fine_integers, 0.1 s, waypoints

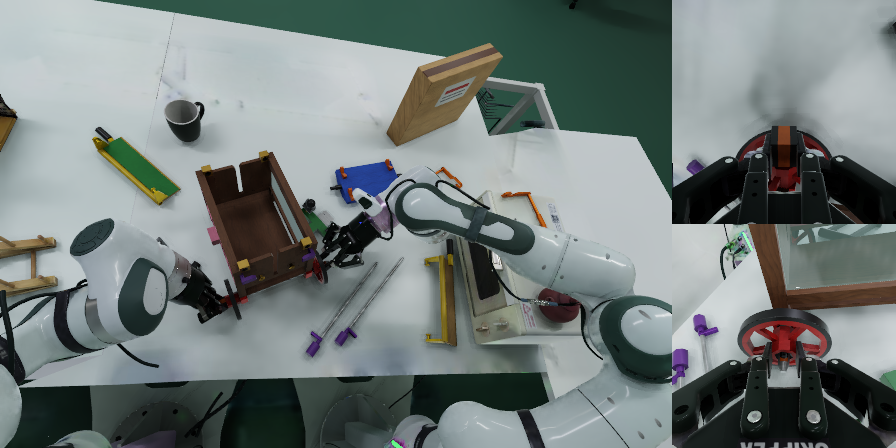R 431 -119 54, -48 67 -56, 87 43 -23, 27. L 324 121 53, -9 -43 -90, 88 39 -27, 23. Camera 150 11 868, 43 -18 -89, -2 -98 19
43072,-11893,5447,-12659,-17938,-3783,2728,32387,12059,5287,15254,24893,-6298,2278

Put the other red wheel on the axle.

42389,-10904,5423,-12831,-17861,-3536,0,32349,11778,5666,15478,24968,-6304,40
